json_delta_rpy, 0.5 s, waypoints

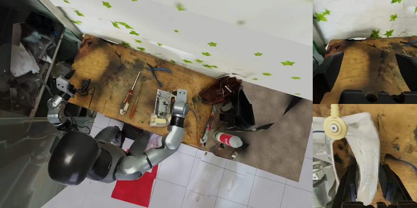R 320 -262 29, 16 3 -99, 16 -99 -1, 27. L 292 229 166, 94 -20 -28, -20 -98 3, 82. Camera 229 -167 940, 7 2 -100, 32 -95 0

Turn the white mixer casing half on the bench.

{"right": {"position": {"x": 7.3, "y": 12.7, "z": 1.7}, "rotation": {"roll": -0.1, "pitch": 0.1, "yaw": 16.5}, "grip": 0.00}, "left": {"position": {"x": 0.0, "y": 0.0, "z": 0.1}}}
